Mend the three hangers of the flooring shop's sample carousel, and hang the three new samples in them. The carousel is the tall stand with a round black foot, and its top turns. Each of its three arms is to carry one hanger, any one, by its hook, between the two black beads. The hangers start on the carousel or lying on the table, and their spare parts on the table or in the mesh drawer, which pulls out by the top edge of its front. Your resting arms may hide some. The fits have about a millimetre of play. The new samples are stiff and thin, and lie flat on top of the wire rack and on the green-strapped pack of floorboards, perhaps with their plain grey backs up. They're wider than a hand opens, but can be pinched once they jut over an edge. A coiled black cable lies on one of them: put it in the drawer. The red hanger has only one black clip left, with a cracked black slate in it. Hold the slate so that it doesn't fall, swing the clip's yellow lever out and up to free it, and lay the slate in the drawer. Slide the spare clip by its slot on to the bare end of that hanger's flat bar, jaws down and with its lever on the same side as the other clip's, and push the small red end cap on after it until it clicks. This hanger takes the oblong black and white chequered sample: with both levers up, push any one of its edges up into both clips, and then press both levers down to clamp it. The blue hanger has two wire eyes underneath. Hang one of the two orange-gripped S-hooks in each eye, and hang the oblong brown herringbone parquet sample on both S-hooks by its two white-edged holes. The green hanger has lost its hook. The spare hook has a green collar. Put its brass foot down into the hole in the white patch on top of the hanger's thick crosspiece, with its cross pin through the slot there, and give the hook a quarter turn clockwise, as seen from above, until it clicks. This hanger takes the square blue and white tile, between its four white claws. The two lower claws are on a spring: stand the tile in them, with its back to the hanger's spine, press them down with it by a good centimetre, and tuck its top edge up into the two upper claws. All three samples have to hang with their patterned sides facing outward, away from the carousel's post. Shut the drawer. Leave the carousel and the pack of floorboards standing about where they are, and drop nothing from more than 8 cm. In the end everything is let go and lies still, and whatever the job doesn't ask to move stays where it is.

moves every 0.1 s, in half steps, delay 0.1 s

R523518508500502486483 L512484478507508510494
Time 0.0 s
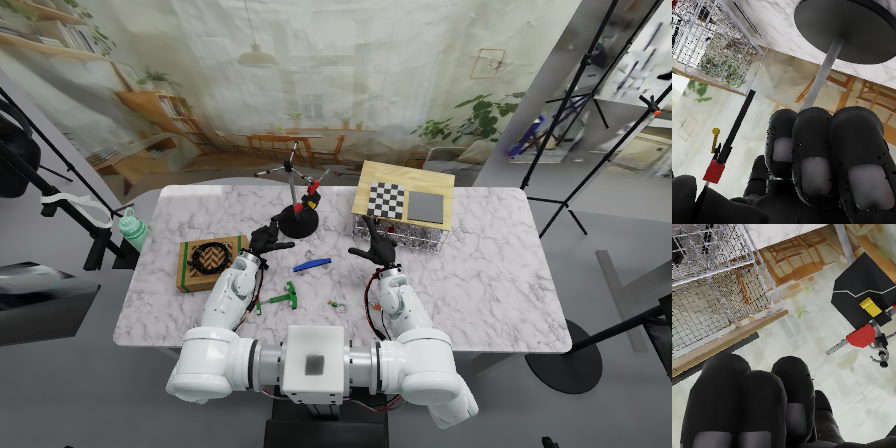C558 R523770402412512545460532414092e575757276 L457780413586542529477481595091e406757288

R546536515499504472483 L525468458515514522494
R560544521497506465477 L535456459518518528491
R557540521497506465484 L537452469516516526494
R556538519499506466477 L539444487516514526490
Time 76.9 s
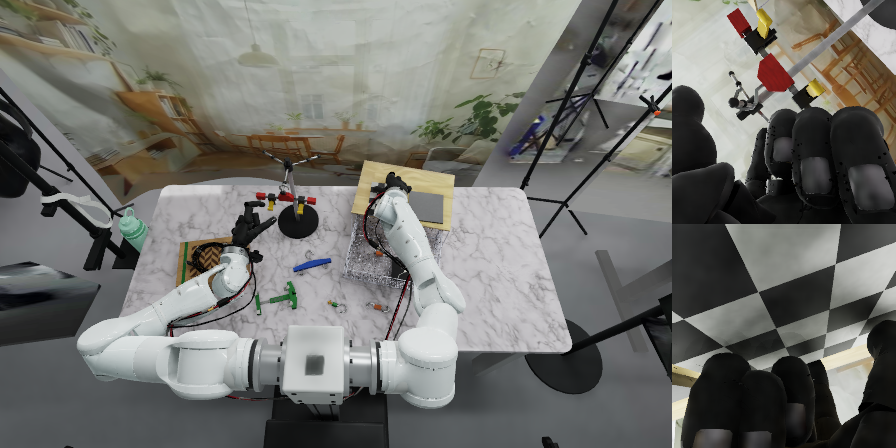C558 R546774456442560556425488435047e572739333 L448740406584513553446510584058e370716299

R494502456
R495502465
R496500472e502518477
R502472483500496503500e509508484
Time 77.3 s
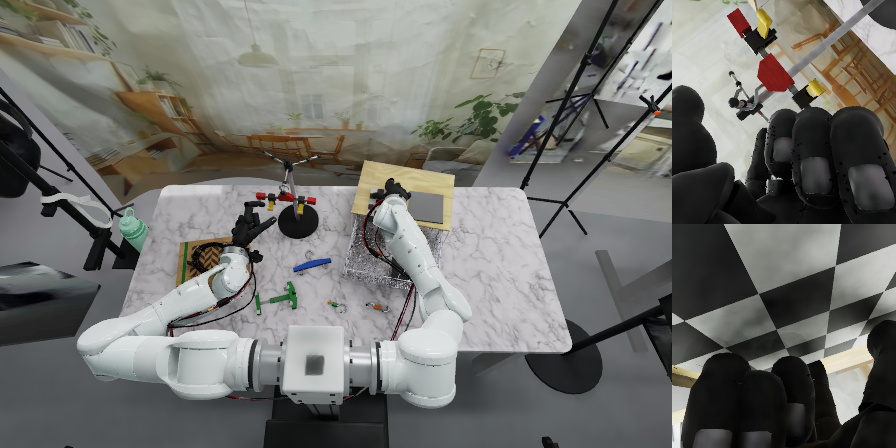C558 R545773449443560556425489434047e576741328 L448740406584513553446510584058e370716299

R504444490500490508500
R514446483505480515500
R517466467506472520500
R524488445504476525494
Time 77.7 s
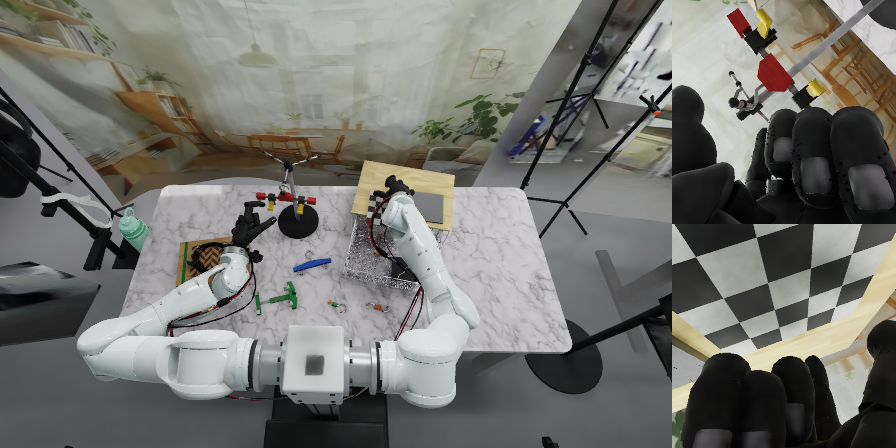C558 R545765445429552547437483424047e582741322 L448740406584513553446510584058e370716299

R523486437504480528494
R522486433503486532494
R519486433501494537500
R512488437498500537500
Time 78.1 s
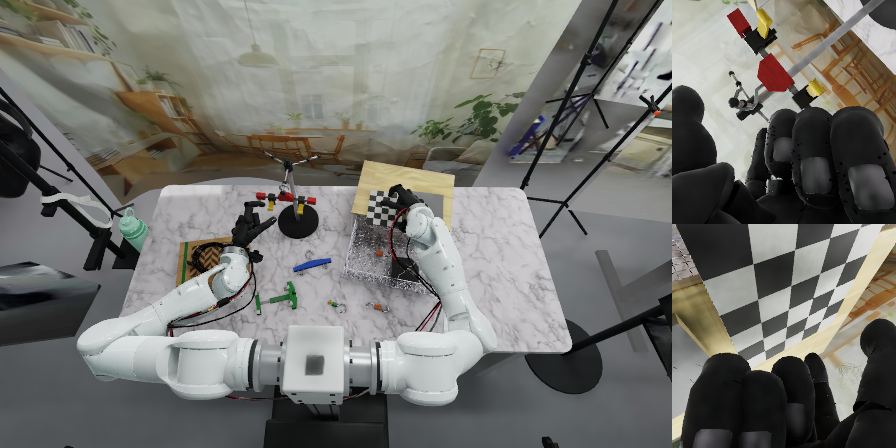C558 R548762432414532539452470418041e589744309 L448740406584513553446510584058e370716299

R509488440497504535500
R504490446494508536495
R503492450490512534495
R496496455487514534500
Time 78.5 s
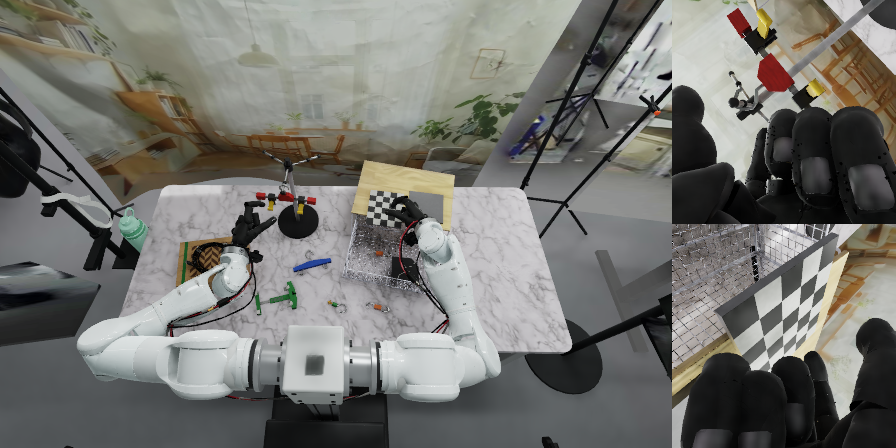C558 R549760421410510543457454422036e589748297 L448740406584513553446510584058e370716299

R494496459487516532500
R492498462484516532500
R492498465484516532500
R492502468483518530494
